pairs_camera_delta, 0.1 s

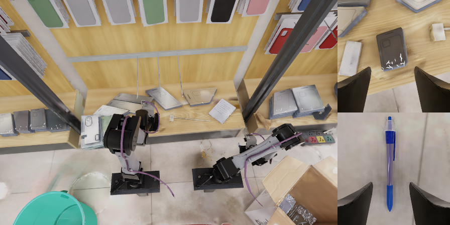R 471 269 1266, -5 -10 99, 99 -10 4, 55. L -103 48 1131, 17 -41 90, 98 16 -11, 65. Camera 1282, -2 -48 -88

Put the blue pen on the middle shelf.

R: position x=-5 y=+7 z=+9 rotation rx=-0.6 ry=-0.5 rz=+0.3 grip=+1 | L: position x=+0 y=+0 z=+0 grip=+1
